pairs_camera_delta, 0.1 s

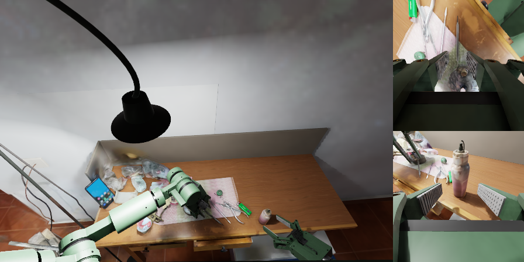R 320 394 801, -48 -15 87, 83 -40 39, 73. L 39 361 851, 31 63 71, -60 71 -37, 38. Base. Camera 903, -1 -71 -70

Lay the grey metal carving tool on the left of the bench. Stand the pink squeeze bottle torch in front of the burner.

R: position x=-4 y=-3 z=+7 grip=-1 | L: position x=-2 y=+0 z=+2 rotation rx=+0.1 ry=-0.1 rz=+0.0 grip=-13 | base forward=+0 left=+0 turn_left=+0.0
